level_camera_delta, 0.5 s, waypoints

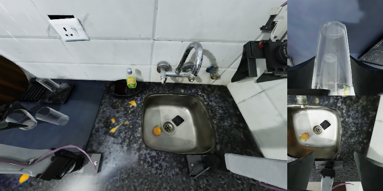R 360 247 216, 1 90 43, 100 0 -2, 87. L -585 456 132, 1 100 -2, -30 2 95, 66. Camera 543, 0 86 51, 100 0 0

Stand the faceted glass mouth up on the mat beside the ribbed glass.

R500500500500500500500 L507496520517461471459
